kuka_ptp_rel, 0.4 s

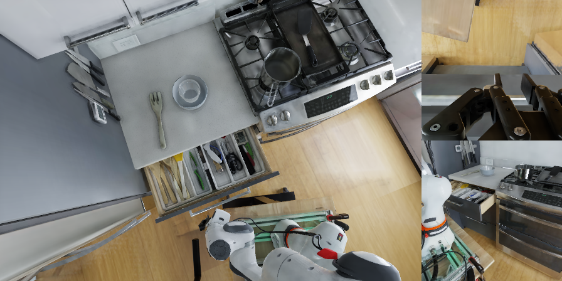R joints 46 -6 26 -160 -17 162 72, 134 382 -68, 17 4 -98, -27 96 0, 30. Camera 314 361 1017, 18 -1 -98, -11 -99 -1

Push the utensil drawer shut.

PTP_REL {A1 -3.01, A2 3.31, A3 -0.67, A4 2.27, A5 -4.49, A6 0.86, A7 0.71}
GRIP(30.6)
